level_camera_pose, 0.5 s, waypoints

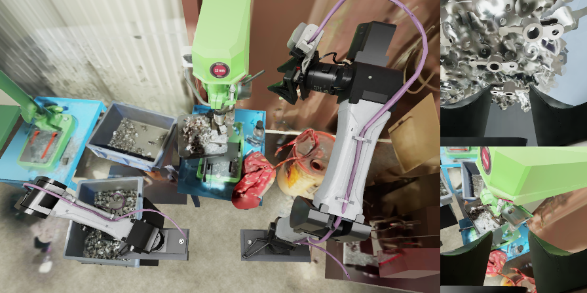R 136 409 410, -78 30 55, 47 -30 83, 52. L -442 1071 126, 4 100 -1, 100 -4 6, 53. Camera 831, 0 88 48, 100 0 0
R534602353422530555547470583052 L390768281504600499600496506053

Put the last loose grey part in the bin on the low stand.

R534602353422530555547471583052 L386768282501600500600499507046
